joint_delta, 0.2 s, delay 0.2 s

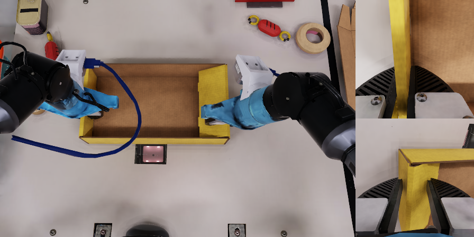R joints 18 93 -59 21 50 4, 293 -118 208, 11 32 -94, -7 95 31, 34. L joints -21 102 -66 1 55 -21, 318 174 174, 7 -1 -100, 0 -100 1, 10. Camera 122 -29 834, 27 1 -96, 0 -100 -1

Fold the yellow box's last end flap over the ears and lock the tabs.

R595561421320548741490 L500500500500500499490
